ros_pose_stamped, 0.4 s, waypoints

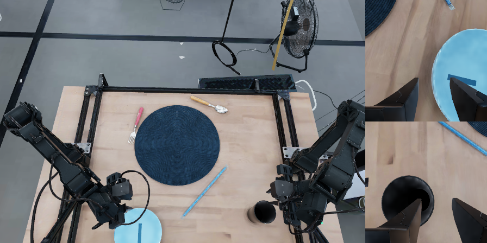R -156 -279 183, -3 48 -88, 100 -4 -6, 30. L -177 207 117, -8 -51 -85, -94 -24 24, 33. Camera -286 26 1034, 43 0 -90, 2 -100 1
right_pose: {position: {x: -0.1563, y: -0.2788, z: 0.1827}, orientation: {x: -0.703, y: -0.667, z: -0.158, w: 0.190}}
right_gripper: {position: 0.0302}
left_pose: {position: {x: -0.1774, y: 0.2066, z: 0.1169}, orientation: {x: 0.779, y: -0.565, z: 0.122, w: 0.242}}
left_gripper: {position: 0.0327}

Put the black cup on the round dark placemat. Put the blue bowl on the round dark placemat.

right_pose: {position: {x: -0.1641, y: -0.2812, z: 0.1755}, orientation: {x: -0.707, y: -0.672, z: -0.141, w: 0.172}}
right_gripper: {position: 0.0296}
left_pose: {position: {x: -0.1831, y: 0.2047, z: 0.1082}, orientation: {x: 0.792, y: -0.558, z: 0.099, w: 0.228}}
left_gripper: {position: 0.0323}
